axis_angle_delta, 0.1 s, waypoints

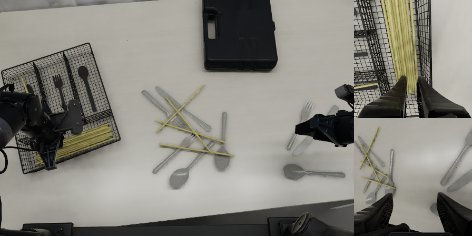R 234 -331 145, 24 49 -84, -5 -85 -52, 59. L 236 274 94, 1 1 -100, -98 -21 -2, 14. Camera -2 0 849, 37 -3 -93, -3 -100 2

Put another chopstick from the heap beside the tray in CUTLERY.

right position: 0.1 0.0 0.1; rotation: -0.45 -0.51 -0.73 0.4; gripper: 6.0
left position: 0.9 -4.0 1.0; rotation: -0.32 -0.03 -0.95 2.8; gripper: 2.6
